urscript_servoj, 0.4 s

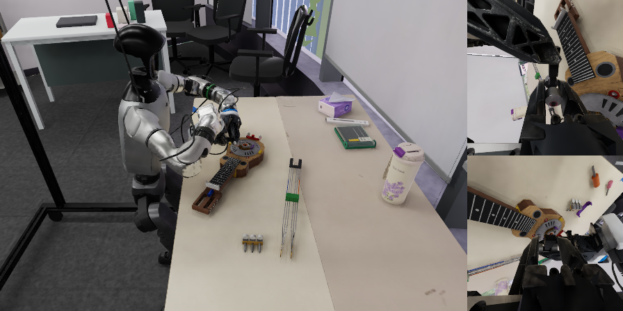R joints -69 -57 50 -30 -20 -26 69, 234 -7 136, 23 47 -85, -21 88 43, 29. L joints -50 56 -48 -1 14 -37 -25, 279 3 122, 17 -89 -42, -27 37 -89, 20. Camera 257 -963 768, 1 81 -59, 100 -2 0
servoj([-1.2069, -0.9967, 0.8789, -0.5180, -0.3425, -0.4485, 1.2025]) # right
rq_move(162) # right
servoj([-0.8762, 0.9804, -0.8307, -0.0142, 0.2478, -0.6507, -0.4340]) # left
rq_move(193) # left

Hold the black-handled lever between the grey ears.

servoj([-1.2069, -0.9968, 0.8789, -0.5179, -0.3434, -0.4515, 1.1915]) # right
rq_move(249) # right
rq_move(242) # left
